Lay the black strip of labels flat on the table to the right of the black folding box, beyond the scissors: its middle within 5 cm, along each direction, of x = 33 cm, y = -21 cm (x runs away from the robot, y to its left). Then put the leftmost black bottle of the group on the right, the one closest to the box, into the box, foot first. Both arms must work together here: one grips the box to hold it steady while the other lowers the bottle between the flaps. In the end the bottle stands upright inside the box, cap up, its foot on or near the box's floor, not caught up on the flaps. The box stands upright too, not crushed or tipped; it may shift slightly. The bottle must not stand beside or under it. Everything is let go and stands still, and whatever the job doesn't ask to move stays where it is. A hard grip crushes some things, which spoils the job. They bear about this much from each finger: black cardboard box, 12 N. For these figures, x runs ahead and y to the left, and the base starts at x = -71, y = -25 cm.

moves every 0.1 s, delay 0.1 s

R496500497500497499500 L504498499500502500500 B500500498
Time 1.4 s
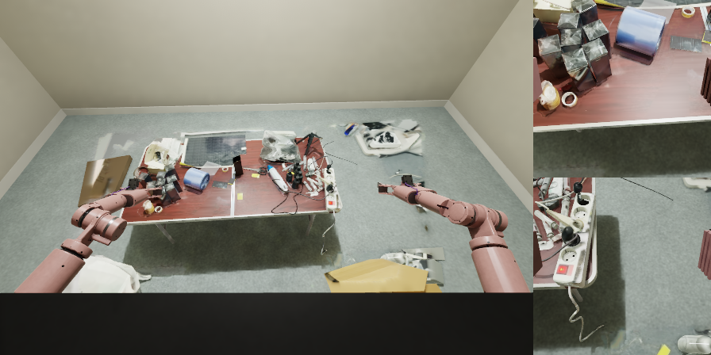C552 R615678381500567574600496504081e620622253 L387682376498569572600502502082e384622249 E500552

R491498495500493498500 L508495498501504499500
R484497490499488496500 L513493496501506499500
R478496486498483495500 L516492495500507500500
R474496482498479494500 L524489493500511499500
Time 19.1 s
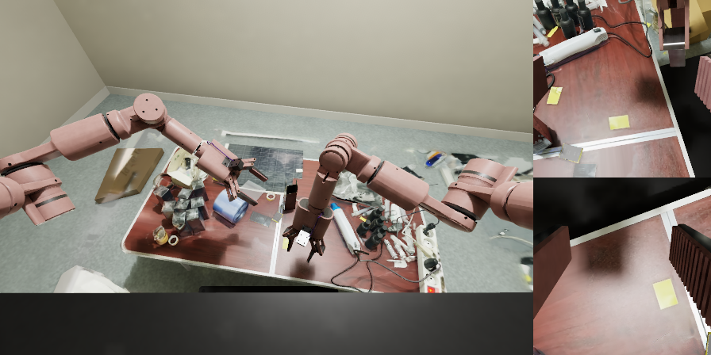C552 R523669308487596475412501547055e593598305 L498635339577559475469500405078e385582317 E500552

B519505506
B520506506
B520506506
B520506506
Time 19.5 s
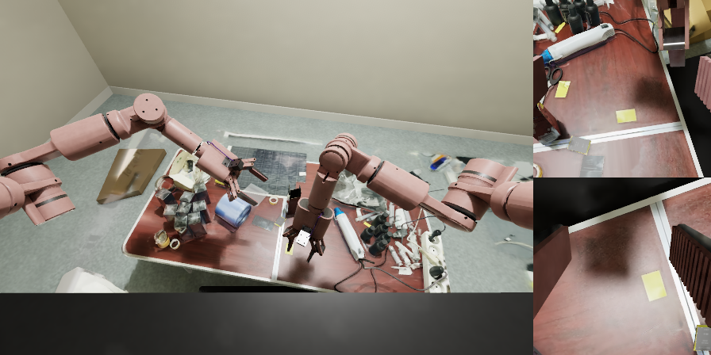C552 R523669308487596475412501547055e593598305 L498635339577559475469500405078e385582317 E500552

B519505507
B519505507
B519505506
B519505506
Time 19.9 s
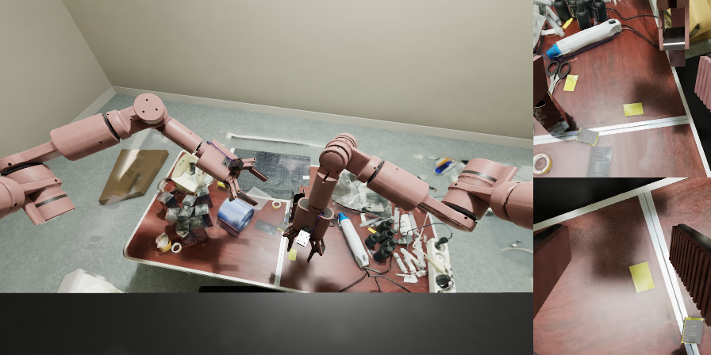C552 R523669308487596475412501547055e593598305 L498635339577559475469500405078e385582317 E500552

B520505506
B520505506
B519506506
B519506506
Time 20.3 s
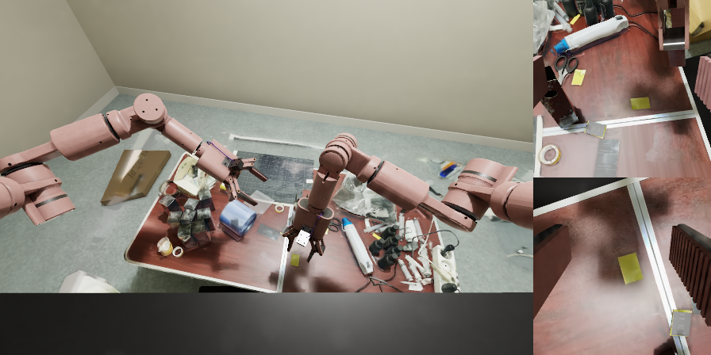C552 R523669308487596475412501547055e593598305 L498635339577559475469500405078e385582317 E500552

B519506506
B519505506
B520505506
B520505506
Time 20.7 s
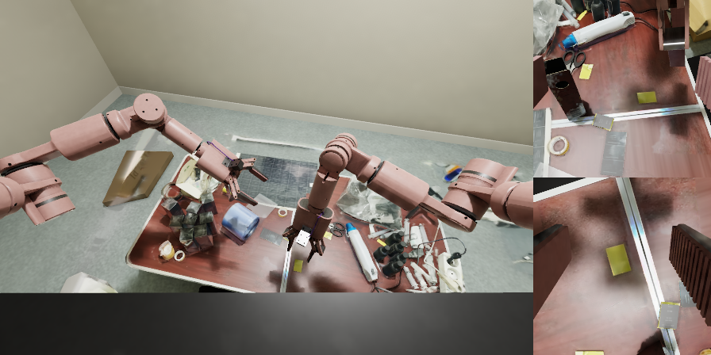C552 R523669308487596475412501547055e593598305 L498635339577559475469500405078e385582317 E500552

B520505506
B519505506
B519505506
B519505506
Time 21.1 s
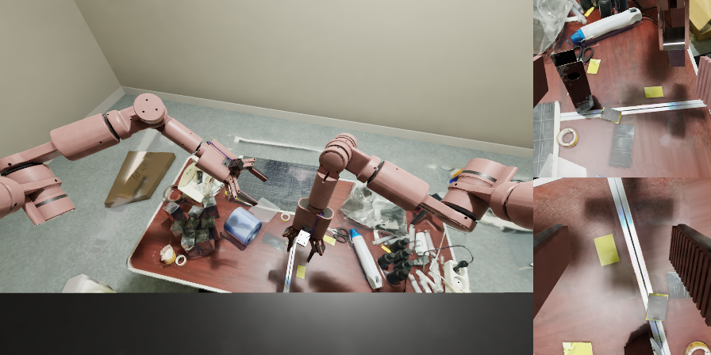C552 R523669308487596475412501547055e593598305 L498635339577559475469500405078e385582317 E500552

B519505506
B519505506
B519506506
B520506506
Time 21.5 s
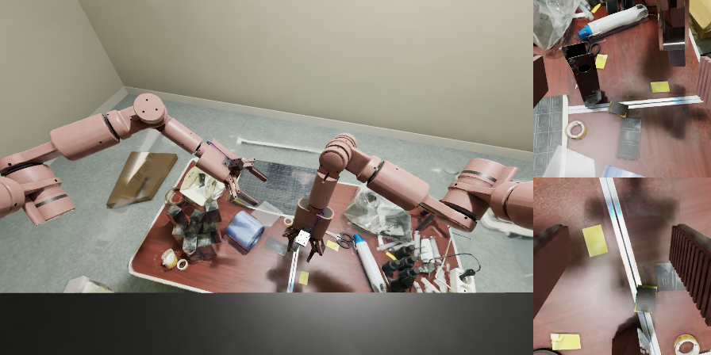C552 R523669308487596475412501547055e593598305 L498635339577559475469500405078e385582317 E500552

B520506506
B520505506
B520505506
B519505506
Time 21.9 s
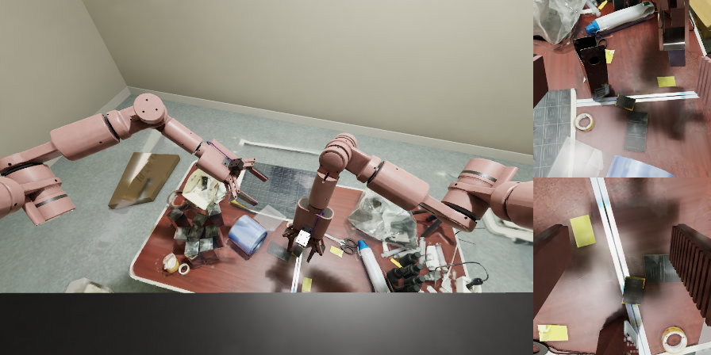C552 R523669308487596475412501547055e593598305 L498635339577559475469500405078e385582317 E500552

B519505506
B519505506
B519505506
B519505506
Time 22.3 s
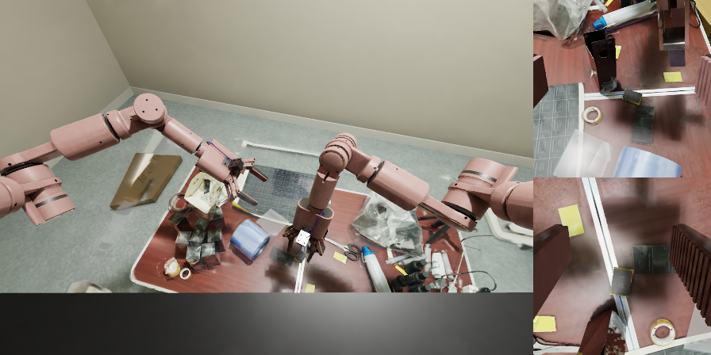C552 R523669308487596475412501547055e593598305 L498635339577559475469500405078e385582317 E500552

B520505506
B520505506
B520505506
B520505506
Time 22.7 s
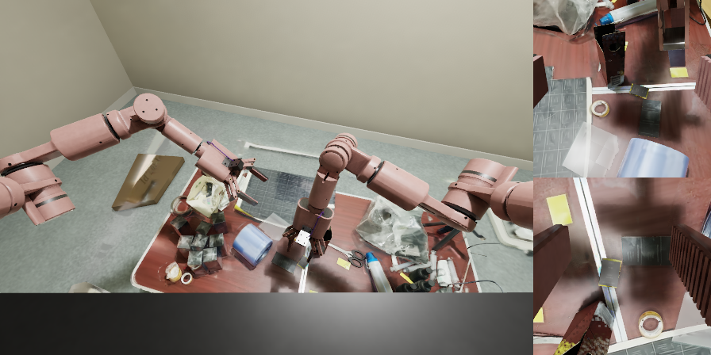C552 R523669308487596475412501547055e593598305 L498635339577559475469500405078e385582317 E500552

B519505507
B519506506
B519506506
B514504505
